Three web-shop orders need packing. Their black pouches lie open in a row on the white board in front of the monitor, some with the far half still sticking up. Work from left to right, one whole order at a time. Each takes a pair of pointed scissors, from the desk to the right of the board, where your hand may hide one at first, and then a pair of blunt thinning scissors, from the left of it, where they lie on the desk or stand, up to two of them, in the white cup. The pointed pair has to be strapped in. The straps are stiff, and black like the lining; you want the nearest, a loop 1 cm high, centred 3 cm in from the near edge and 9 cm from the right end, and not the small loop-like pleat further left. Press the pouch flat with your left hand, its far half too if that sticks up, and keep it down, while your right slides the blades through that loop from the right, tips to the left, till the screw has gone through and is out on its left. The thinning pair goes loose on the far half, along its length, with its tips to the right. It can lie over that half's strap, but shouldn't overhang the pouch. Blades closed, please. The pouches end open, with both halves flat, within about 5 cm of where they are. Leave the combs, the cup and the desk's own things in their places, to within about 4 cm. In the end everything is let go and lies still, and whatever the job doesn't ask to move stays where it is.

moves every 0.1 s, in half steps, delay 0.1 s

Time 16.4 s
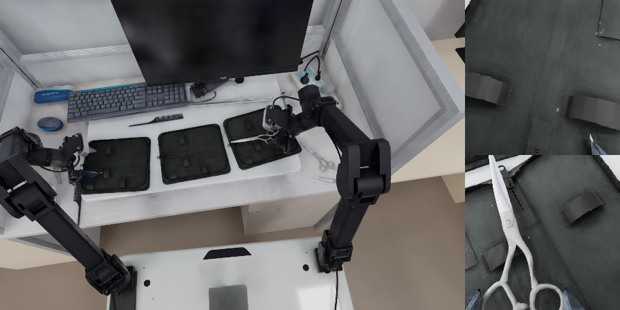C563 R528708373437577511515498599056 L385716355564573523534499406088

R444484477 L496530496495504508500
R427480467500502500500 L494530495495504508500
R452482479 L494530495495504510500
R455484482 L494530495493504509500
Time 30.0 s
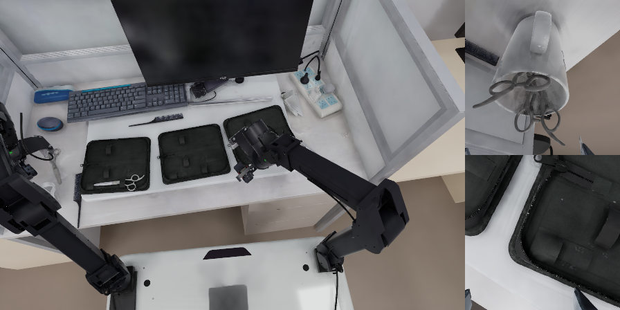C563 R514706347475592529573498568070 L346685328468591473574506433073

L490498497499498506500
L492498497
L494498499
hold
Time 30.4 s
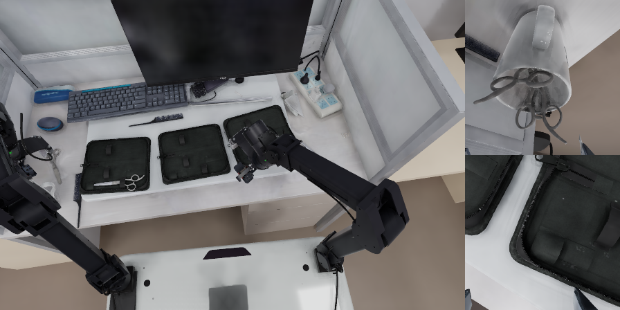C563 R514706347475592529573498568070 L345685328466590472574507433073

hold
hold
R530500505498504498500 L491508489496494502500
R560500507496510498500 L484518480492488503500
R577500509496514496500 L478524476489484505500
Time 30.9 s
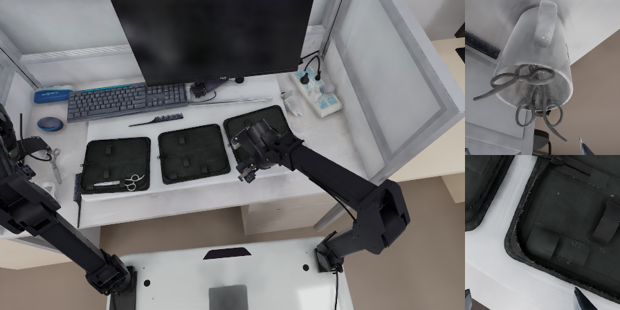C563 R517706347476593528575499567070 L344685327466589470576508435073

R548500504496508498500 L487518485492488503500
R546500504496506498500 L487516485494488501500
R560500505496508498500 L484518480492486501500
R575500509496512496500 L478522476488484503500
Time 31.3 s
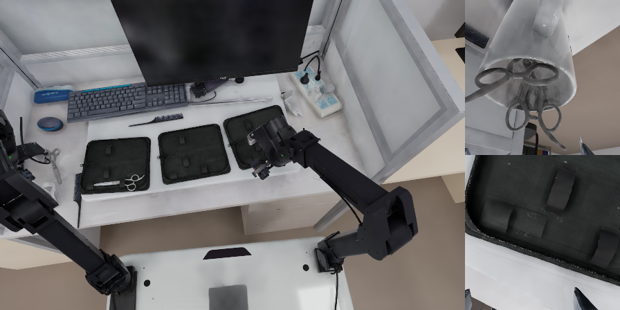C563 R529706349480594527579499561070 L341689323467587463581506442073

R548500504498506498500 L488514483492490503500
R546502502496506498500 L493512487496494502500
R560502505496508498500 L491516487
R576502507494512497500 L489520487498496502500
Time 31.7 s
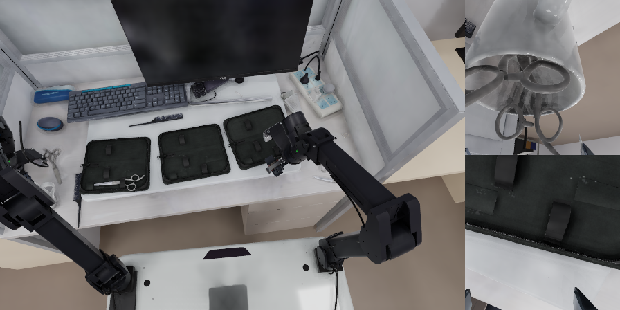C563 R541706350483595527583499555070 L338693320468585457585504447073

R548500502496506498500 L493512491
R546500502496506498500 L495512493
R560498507496508498500 L495516493
R573498511496512498500 L493516491
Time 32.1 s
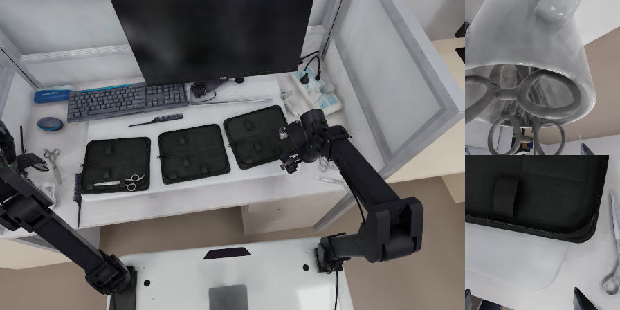C563 R552707351487596525587499549070 L337696318469584456585505448073

R546498506498506500500 L494508495
R544502504496506500500 L494504495
R558502507496508500500 L496504496
R573502511494512497500 L497506494
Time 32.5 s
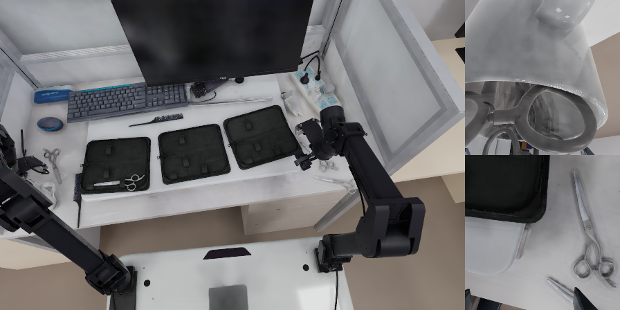C563 R564707352489597524590500543070 L336699317469584456586505449073

R546500506496506498500 L496502496
R540516506498504500500
R550532507498504500500
R557538509498506498500
